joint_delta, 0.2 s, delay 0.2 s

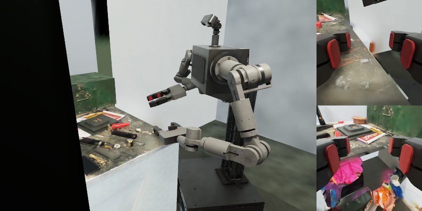R joints -90 42 132 123 -101 -122 -79, 364 -358 117, 95 5 -31, 7 -100 6, 106. L joints -78 -63 138 -111 -85 28 78, 287 -58 29, 17 -96 -21, -98 -18 3, 106. Camera 459 1214 656, -10 -93 -34, -99 10 0

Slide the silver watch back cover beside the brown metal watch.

R500500500500500500500499 L506514487495482510512500
